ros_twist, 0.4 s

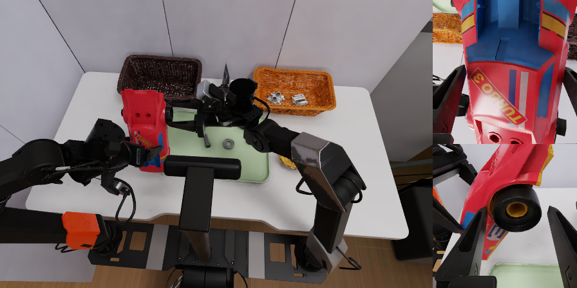R 261 102 277, -1 100 -6, 100 1 -2, 55. L 198 176 225, 67 -31 -67, 28 95 -17, 90. Camera -109 -34 799, 49 3 -87, 8 -100 1

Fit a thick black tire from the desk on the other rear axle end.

right_twist: {linear: {x: -0.002, y: -0.027, z: -0.002}, angular: {x: 0.00, y: 0.00, z: 0.00}}
right_gripper: {position: 0.055}
left_twist: {linear: {x: 0.000, y: 0.000, z: 0.000}, angular: {x: 0.00, y: 0.00, z: 0.00}}
left_gripper: {position: 0.050}
